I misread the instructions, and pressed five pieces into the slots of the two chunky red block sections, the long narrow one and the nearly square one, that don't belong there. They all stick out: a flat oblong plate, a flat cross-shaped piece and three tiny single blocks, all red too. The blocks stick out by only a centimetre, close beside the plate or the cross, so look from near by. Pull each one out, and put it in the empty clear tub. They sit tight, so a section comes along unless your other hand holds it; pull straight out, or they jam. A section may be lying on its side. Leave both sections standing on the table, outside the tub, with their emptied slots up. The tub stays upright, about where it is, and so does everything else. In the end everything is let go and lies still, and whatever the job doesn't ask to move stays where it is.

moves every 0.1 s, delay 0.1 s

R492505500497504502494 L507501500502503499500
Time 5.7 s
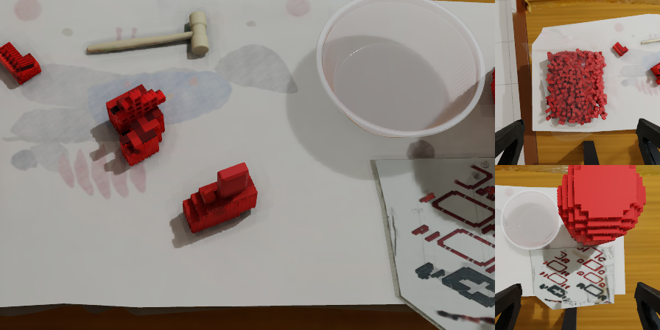C565 R577607323500589546600500501090 L418606319499589547600500502090

R485509499494507503494 L514503499504506498500
R474516499490512506485 L526510499507512496490
R469522497487516508488 L537513499511517494490
R478519495488516506494 L532508502511515495495
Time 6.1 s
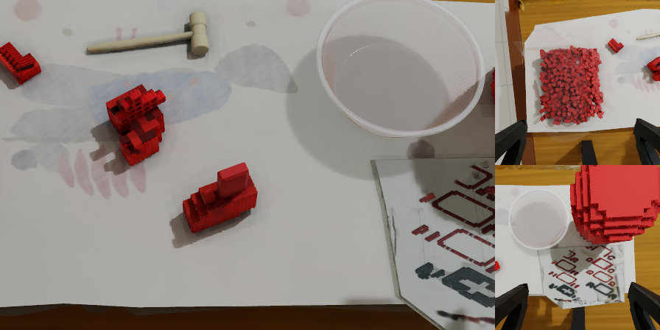C565 R573608324498590544600502499079 L420609318502589546600498499086

R479519493488518506488 L532508505512516495493
R478520492487519506488 L534510508514517495493
R479518492488517505494 L531511506512516495500
R477521492486518506489 L534511506513517494493
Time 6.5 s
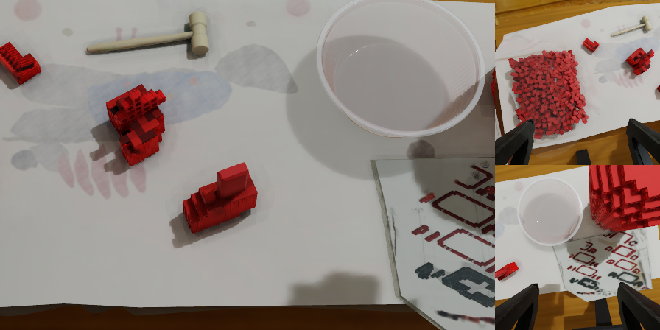C565 R562614324496594533598510484062 L431617316516584551598492482074

R476521492486519506489 L536509508515518494493
R479518492487516505494 L533509506514516494500
R477519492487517505488 L535508506514517494493
R474519492486518506488 L536508508516517493493
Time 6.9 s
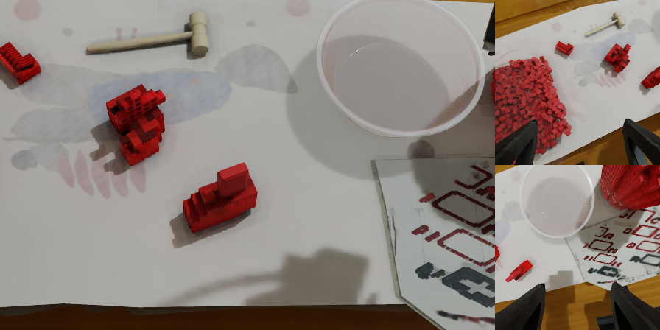C565 R555619324494597524595513471052 L440623315527580553594489468068

R476516492488515506494 L533507507514516494500
R474517492487516506492 L534508506514517493500
R472517492486518507492 L537506507516518493500
R475514493488515506495 L533505506515516494500
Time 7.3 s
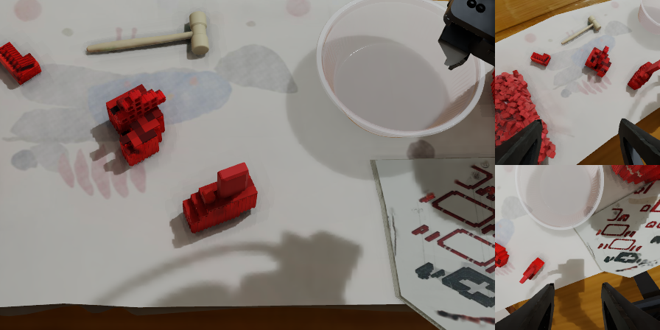C565 R547625323491599514588514454035 L450630315541573555587487453061

R472515493487516507500 L536505505515517493500
R470514494487517507500 L537504506517518492500
R473512495489515506500 L534503505515516493500
R470513496488515507500 L536503504516517493500
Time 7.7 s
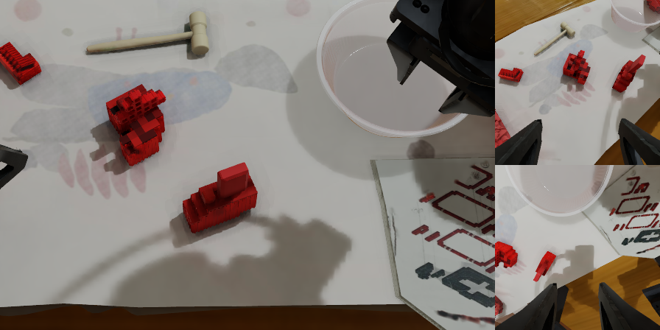C565 R539630322487599505580514442033 L459636314552567553579486441061

R468513497488517507500 L539502506517518492500
R473510496489514506500 L534502505515516493500
R470512496488515507500 L535505505515517492500
R468512497488517508500 L538503505517518491500
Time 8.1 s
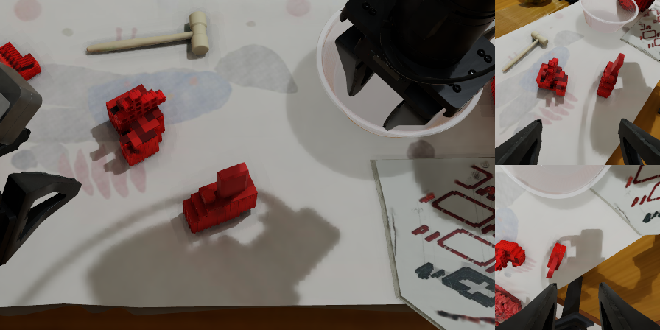C565 R530636322480598496570511429033 L469643313564559549567487427061

R472510497490514506500 L534501504515516492500
R470513496488515507500 L536501503516517491500
R468514495486516507500 L538499505518518490500
R473513495487514506500 L534499503516516491500
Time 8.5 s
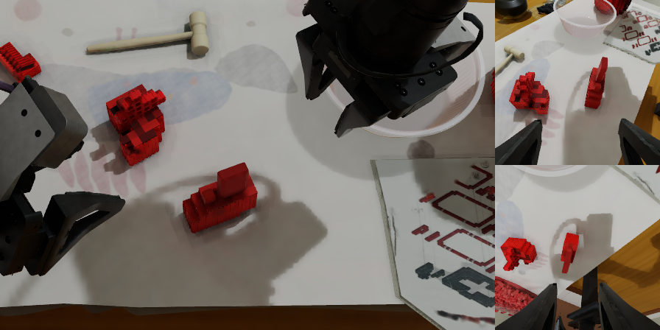C565 R521640323472596491558510419033 L479649313574551543555489417061

R471516493487514506500 L530505502515514492500
R472516493487514506500 L527506505516511492500
R475516492488512505500 L524509504514510493500
R480520491489509503500 L519509504512507494500
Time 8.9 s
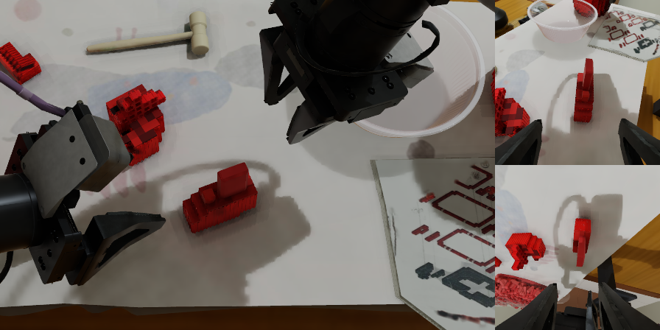C565 R512644323464592487546506412033 L487657312581546536544491411061

R486520491491506502500 L515501507512505494500
R490519491493504501500 L512500506511504495500
R492517492494503500500 L510501504509503496500
R493514492495502499500 L508499502507503496500
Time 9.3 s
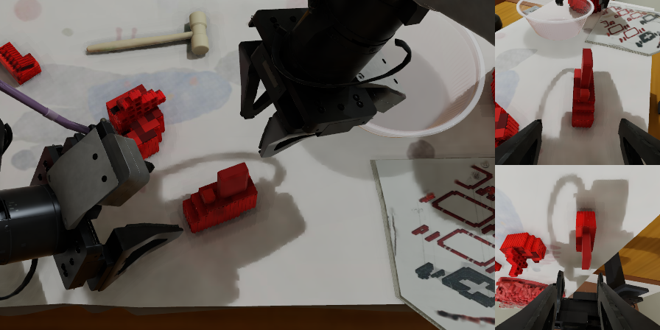C565 R508649322460590485541503409033 L490663314583543535541495409061

R494513492495501499500 L507499502506502497500
R496513491495500499500 L505499501505502497500
R498514491495500499500 L505501500504502498500
R498515490495500498500 L504503499504502498500
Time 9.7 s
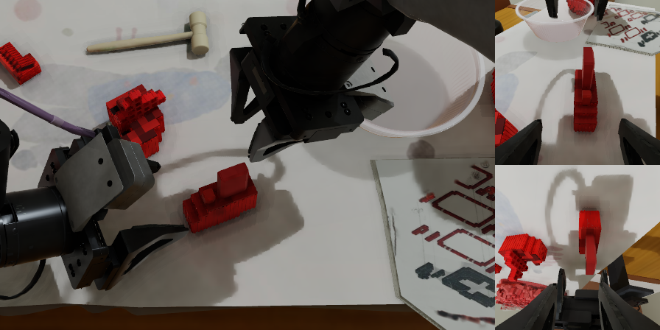C565 R506651322459590485539503408033 L491664314584540536541497409061

R497515490495500498500 L504504498503502498500
R497513490495500498500 L503502498503502498500
R499510491495500498500 L503498498503502498500
R501508491496500498500 L504496499503502498500
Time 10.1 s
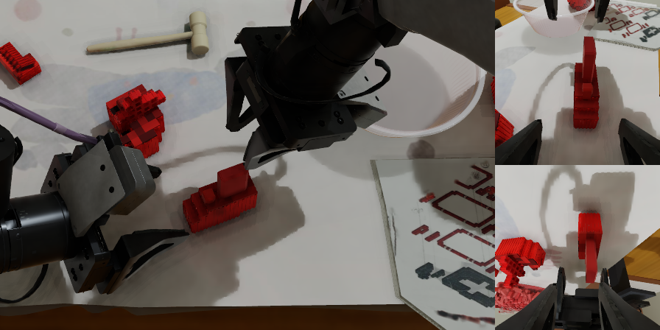C565 R505654322459590485539503408033 L491667314584540536541497409061

R501506491496500498500 L503496498503502498500
R502506490495500498500 L503497498502502499500
R501505491495499498500 L503498497
R501505491495499498500 L503498497
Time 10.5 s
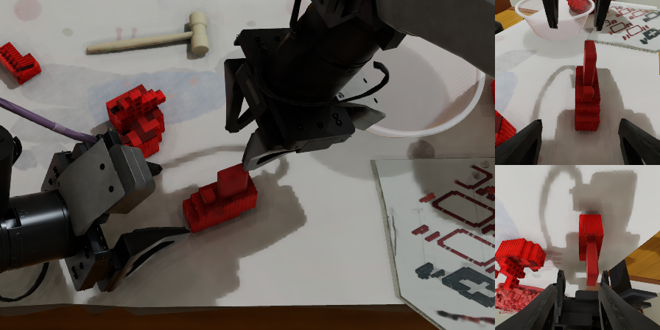C565 R505655322459590485539503408033 L491666315584539536540498409061

R501505491495499498500 L503498497
R501504491495499498500 L503498497
R501504491495499498500 L503498497
R501504491495499498500 L503498497
R501504491495499498500 L503498497
R501504491495499498500 L503498497
R501503491496500498500 L503498497
R501501493 L502498498
R501499496 L501498499
R501499497
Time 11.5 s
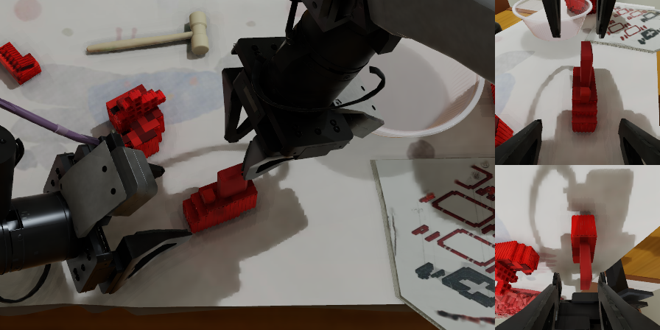C565 R505656320460590482540500408033 L492666314585539536540498408061

R502499497
R501499498
R501499498
R501499498
R501499498
R501499498
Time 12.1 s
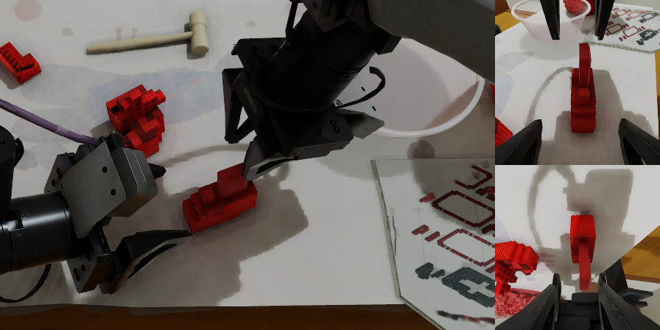C565 R505656320460590482540499408033 L492666314585539535539498408061

R501499498
hold
hold
hold
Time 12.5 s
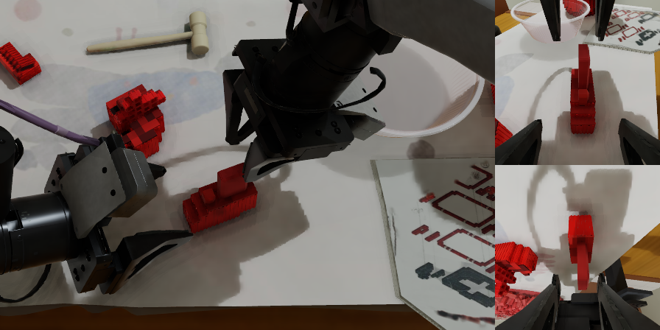C565 R506656320460590482539499408033 L492666314585538535539499408061

L506505502501499500500
L513510504502499500500
L516514506
L517512511503497499500
R498503497501500501500 L515506517504496498500
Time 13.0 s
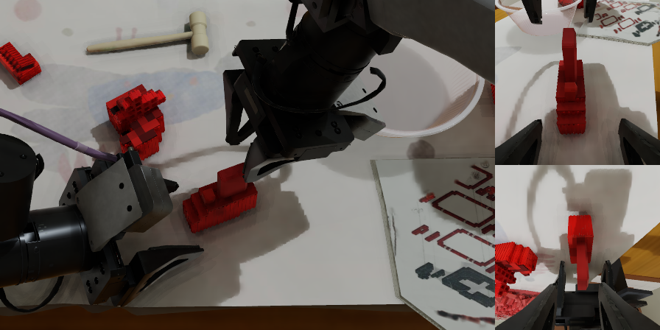C565 R506656320460590482539498408033 L495671312586540533536499407061

R495506494502500502500 L514505518504496498500
R494510494503500502500 L512505516503496498500
R491508499504500503500 L511506514502497498500
R490504505505500504500 L507504510501497499500
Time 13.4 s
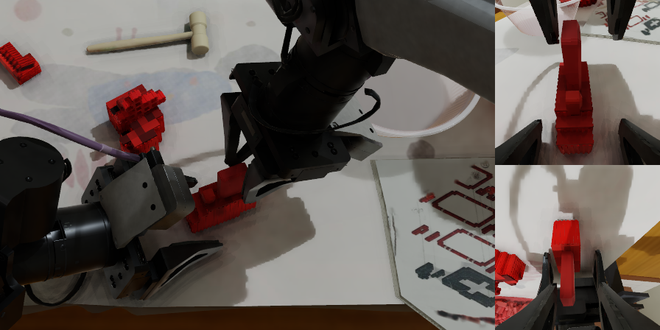C565 R505660316462590479540495408033 L499674315586538534537501407061

R490503507505500504500 L504501509501497499500
R493503506504500503500 L503498507501497499500
R495502505503500502500 L503499507500497499460
R497501504503501502500 L502500506500497499460
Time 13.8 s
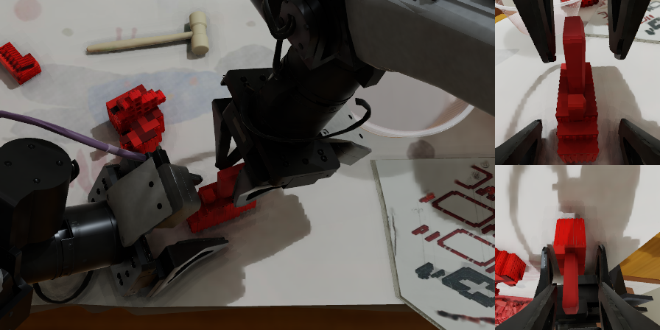C565 R503661316460590481540498408033 L500675316586538535537502407052

R497500504 L502501505499497499460
R498500503 L502501505499498500476
R497498504 L502501505499498500477
R498498504 L502501505499498500477
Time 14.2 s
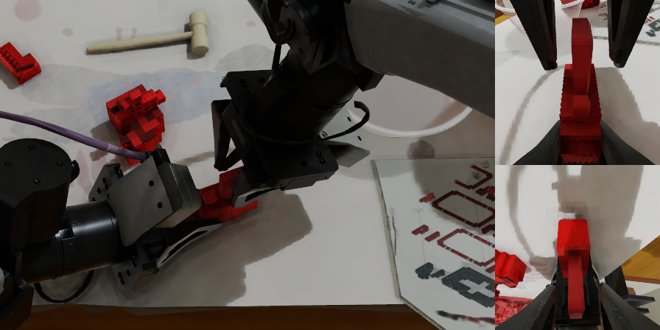C565 R503662316460590481539499408033 L500675316586537536538502407024

R498498504 L502498504
R498498503 L502495504
R498498503 L502492504
R498498503 L502492505
R498498503 L502494505
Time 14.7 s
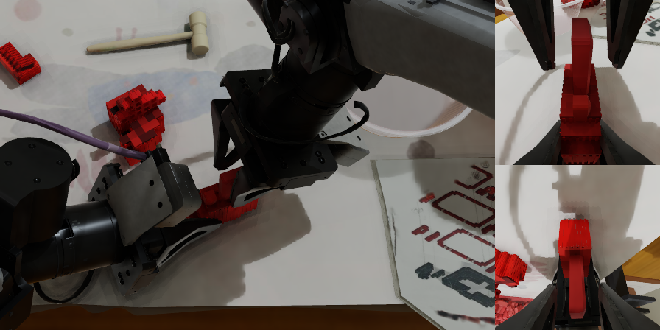C565 R503662317460590482539499408033 L500674316586538536538501407024

R499498503 L502497505
R499498503 L502497505
R499497502 L502497505
R499497502 L502497505
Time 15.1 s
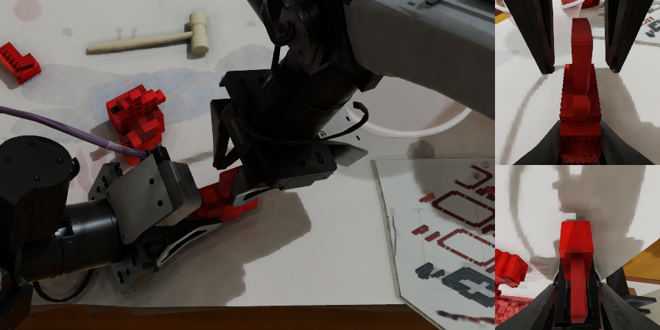C565 R503662317459590482539500408033 L500674316585538535538501407024

R499497502 L502497505
R499497502 L502497505
R499497502 L502496505
R499497502 L502496505
R499497502 L502497504
R500497502 L502497503
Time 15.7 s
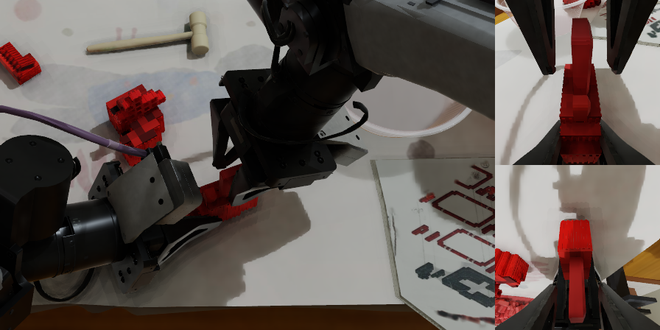C565 R503662317459590482539500408033 L500674316585538536539501408024

R500497501 L502497503
R500497501 L502497503
R500498501 L501497503
R500498501 L501496503
L502497503
L502496503
L501496503
L501496503
L501497503
R501499502501499500500 L501497503
R502501504501498499500 L501496503
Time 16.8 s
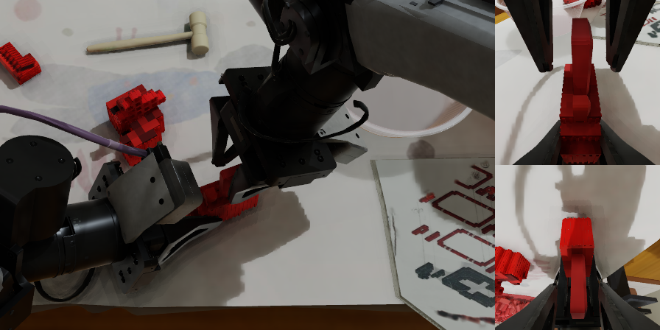C565 R503662317459589483539501408033 L500674317585538536539501408024

R502501504501499499495 L501496503
R502501503501499499495 L502496503
R502501504501499499495 L501497503
R502501503501499499495 L501497503
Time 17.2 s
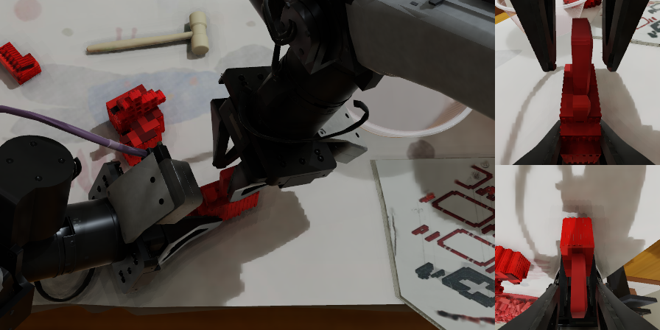C565 R503662317459589483540501408028 L500674317585538536539501408024

R502501503501499499495 L502496503
R502501503501499499495 L502496503
R502501504501499499495 L502496503
R502501503501499499495 L501497503
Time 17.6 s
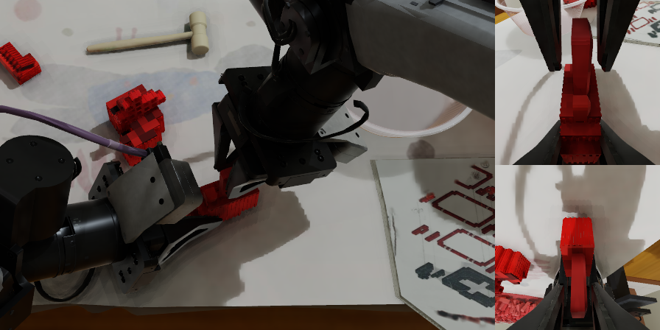C565 R503662317459589483540501408021 L500674317585538536539501408024

R502501503501500499495 L501496503
R502501503501500499495 L501497503
R502501503501500499495 L501497503
R502501503501500499495 L501496503
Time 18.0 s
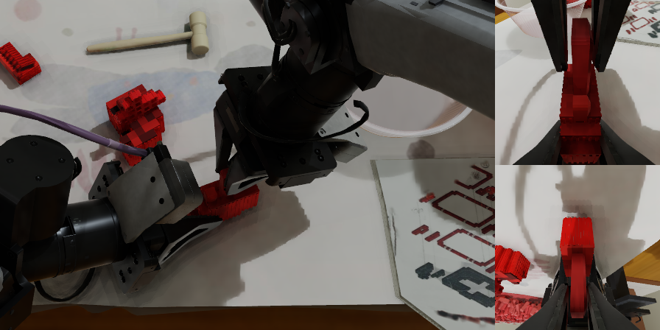C565 R503662317459589483540502408014 L500674317585538536539501408024

R502501503501500499495 L501497503
R502501503501500499495 L501497503
R502501503500500499495 L501497503
R502501503500500499495 L501497503
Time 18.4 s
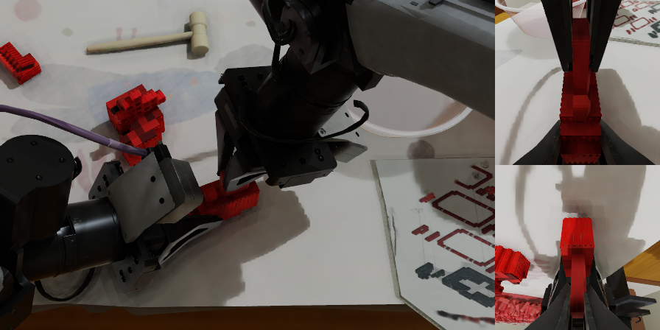C565 R503662317459590483540502408008 L500674317585538536539501408024

R501500502500500499495 L501497503
R497493503502499502507 L501497502
R494485504503499504500 L501497502
R493476505506499504500 L501497502
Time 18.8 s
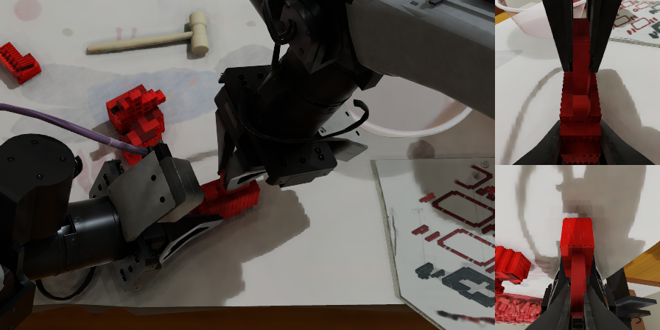C565 R503662318459590484540502408007 L500674317585538536539501408024

R492467506508499505500 L501497501
R491459506510499505500
R488454504511499506500 L498504497
R485451502511499506500 L496510495496499502490
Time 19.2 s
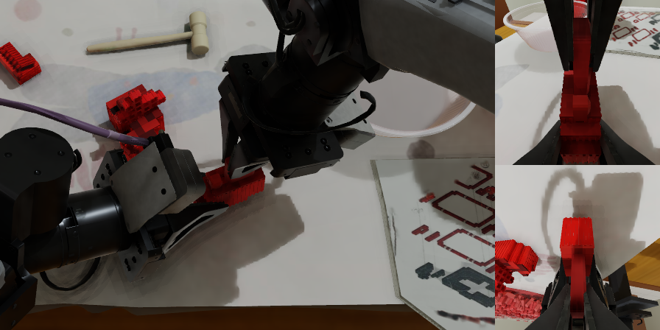C565 R504657319460591489540507409008 L502670319586533539539505408024

R483449501512499507500 L495517492493499504490
R480446499512499508500 L494524490490499506490
R478444497512499509500 L492530489487499508490
R475441495513498510500 L491536488485499509490
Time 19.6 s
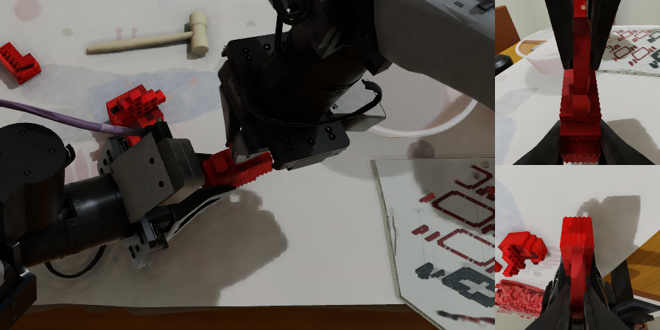C565 R504651319464593496540512409008 L503664320588525540539510408024

R472439493513498512500 L490543487483498510490
R469436491513497514500 L488549486481498512490
R466433489513496516500 L487555485479497513490
R464430487513495517500 L486561485476497515490
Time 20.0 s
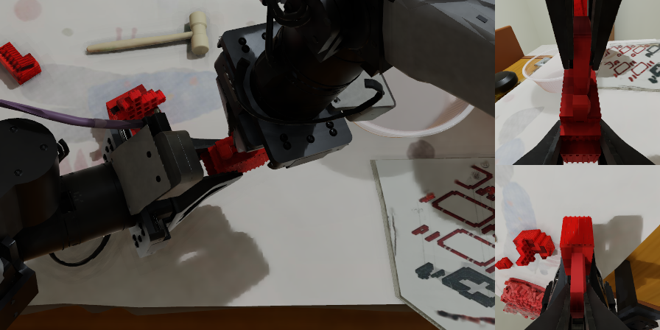C565 R505644319471595506538518409008 L504657321590515540537516409024

R464436488511494519500 L485566485474496516490
R461433487512493520500 L484572485472496518490
R460438487510492522500 L483577484470495519490
R460441488509492522500 L483580484469495520490
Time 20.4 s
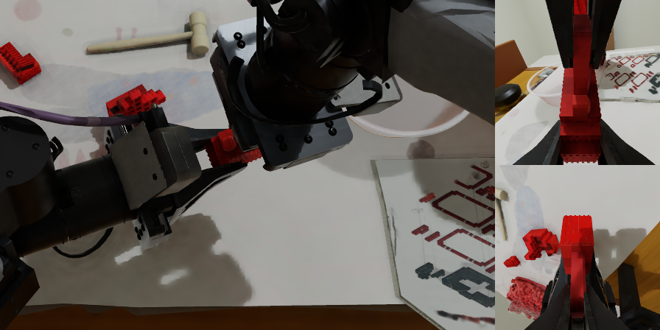C565 R505639318475596513538522410008 L505652321592509539537520409024

R458436485510491523500 L482583484468494520490
R458437486509491524500 L482584484467494521490
R458438487508491524500 L481585485467494521490
R458441487507490525500 L481588485466494522490
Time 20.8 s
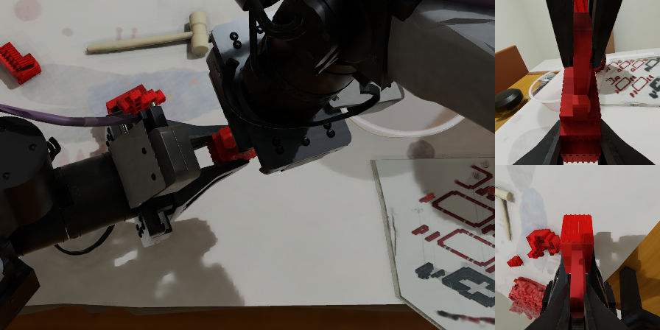C565 R505637317477596516538524410008 L506650321592507539536522409024

R457443488507490525500 L481589485465494522490
R455435485509490525500 L481590485465494522490
R455436485509490525500 L481590485465494522490
R455436485509490525500 L481590485465494522490
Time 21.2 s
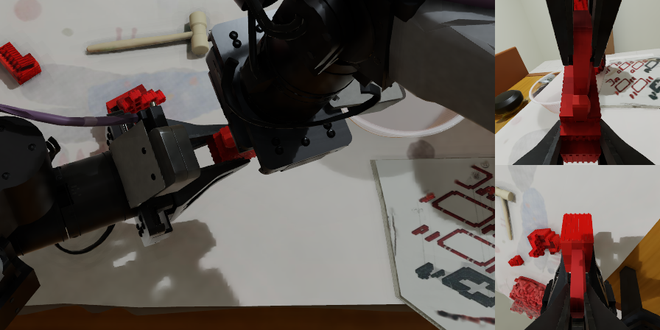C565 R505636317477596516537524410008 L506650321592507538536522409024

R455439486508490526500 L480592485464493523490
R456440486508489527500 L480593485464493523490
R456440487507489527500 L480593486464493523490
R456441487507489527500 L480594486464493523490
